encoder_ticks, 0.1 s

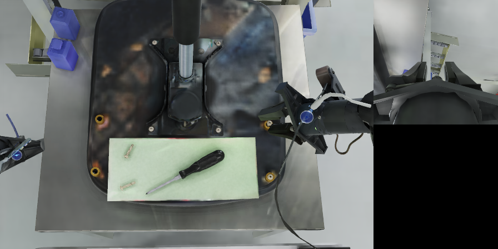R joints -1 81 -55 46 66 18, 279 -163 130, 19 64 -75, 56 55 62, 23. L joints 9 59 -46 1 52 -1, 243 338 130, 48 9 -87, -18 98 0, 24. Camera 27 3 919, 30 0 -95, -2 -100 0
2033,2969,1417,2569,2797,2250,23,2152,2719,1526,2062,2645,2033,24

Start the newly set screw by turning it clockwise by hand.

2065,2976,1386,2511,2766,2175,25,2152,2719,1526,2062,2645,2033,24
